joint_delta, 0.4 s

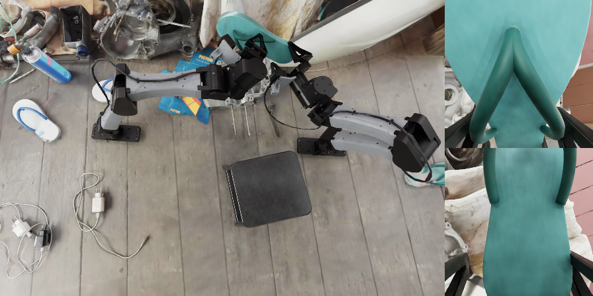R joints 52 59 17 45 18 -70, 251 -200 243, 83 55 6, 15 -32 94, 97. L joints -80 127 122 -22 -63 -94, 241 -93 298, 95 -25 -21, 10 -39 92, 73. Camera -204 -29 890, 19 1 -98, 7 -100 0

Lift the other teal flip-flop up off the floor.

R499497525487499510501 L496492495509508502459
